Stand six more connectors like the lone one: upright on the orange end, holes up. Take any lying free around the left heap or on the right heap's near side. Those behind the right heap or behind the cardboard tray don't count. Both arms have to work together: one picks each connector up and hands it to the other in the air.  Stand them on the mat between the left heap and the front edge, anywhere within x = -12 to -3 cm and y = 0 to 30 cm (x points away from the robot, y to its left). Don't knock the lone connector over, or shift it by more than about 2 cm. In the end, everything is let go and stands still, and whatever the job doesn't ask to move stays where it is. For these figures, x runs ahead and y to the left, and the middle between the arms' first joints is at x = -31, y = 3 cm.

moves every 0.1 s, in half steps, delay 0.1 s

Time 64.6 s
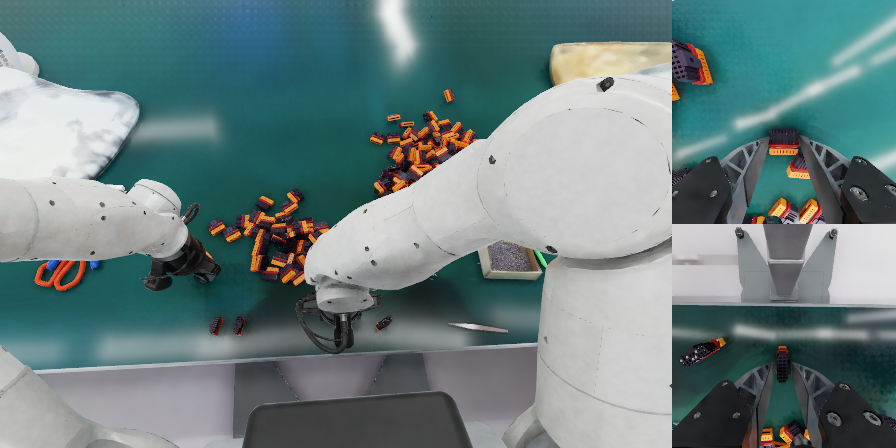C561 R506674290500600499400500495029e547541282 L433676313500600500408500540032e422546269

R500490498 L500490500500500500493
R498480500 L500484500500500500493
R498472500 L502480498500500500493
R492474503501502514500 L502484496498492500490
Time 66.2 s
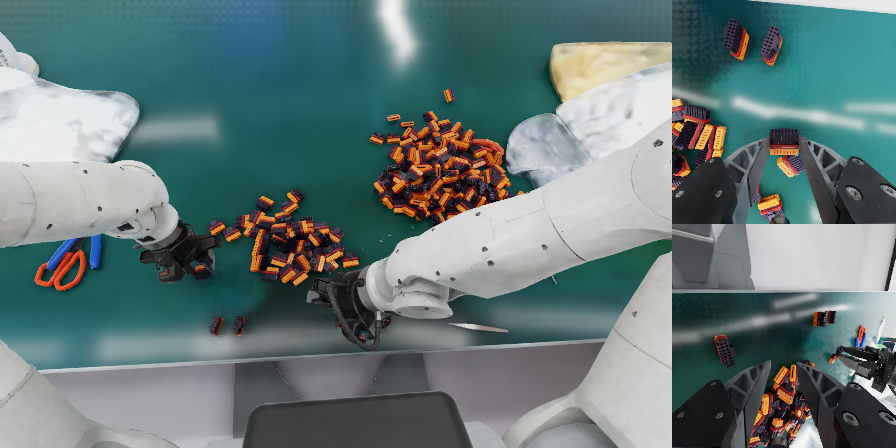C561 R493660295435576510424435505031e580547284 L435669313511599491404508475032e427543269

R481488504500508536500 L500486498494464499490
R481488504500510538500 L500486498494464499490
R483488504498510536500 L500486498492464499490
R483490504498508536500 L500484498492464499490
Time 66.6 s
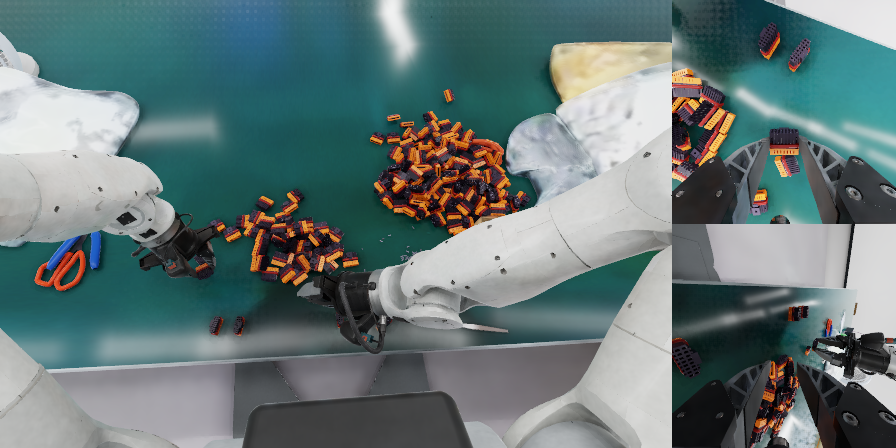C561 R489656296418556514445417507031e586556287 L437667312515598490414508449032e431541270

R483490506501508530500 L500484498494470499490
R485494507499508524500 L500486498496476500490
R490496503499504514500 L498492498498486500490
L496498496
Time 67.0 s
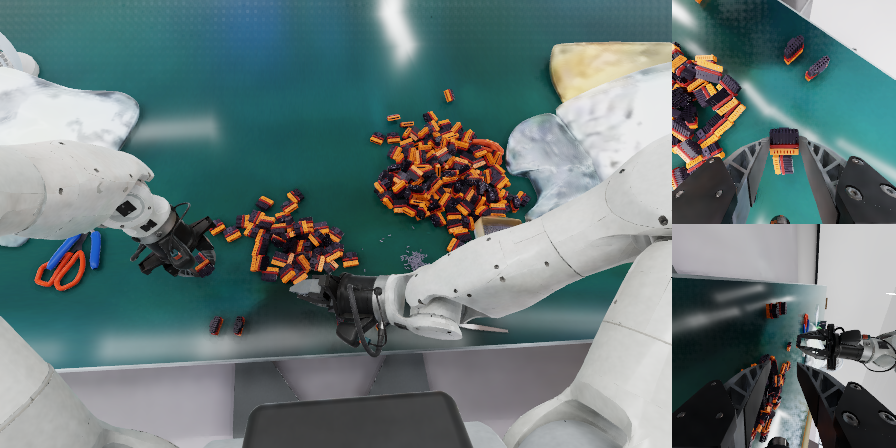C561 R486654297411541518460409509031e589564289 L437664312518598490424507435032e434539270

L496500496
hold
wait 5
L508500503502498500490e500498498
L531500509504492496490e500496496
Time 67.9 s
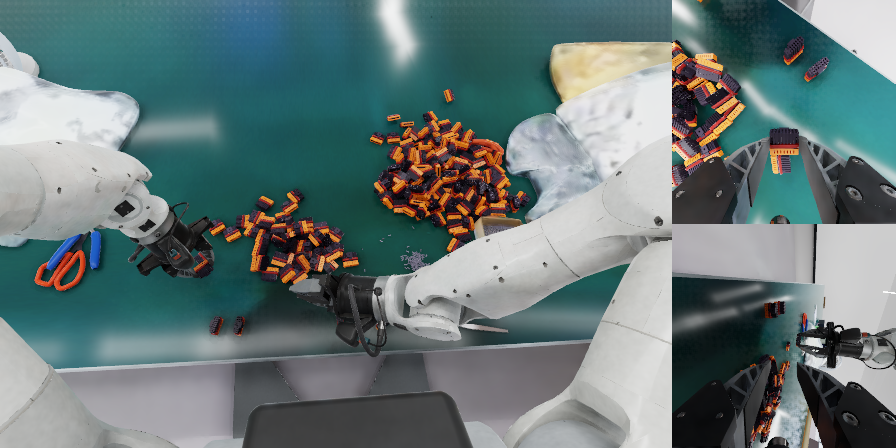C561 R486654297410540519461409509031e589565290 L437664312518598490425507434032e434539269

L563498517507484491490e501494494
L587494517509474489490e501492490
L600492508507468489490e499488486
L607488495501464488490e500488484
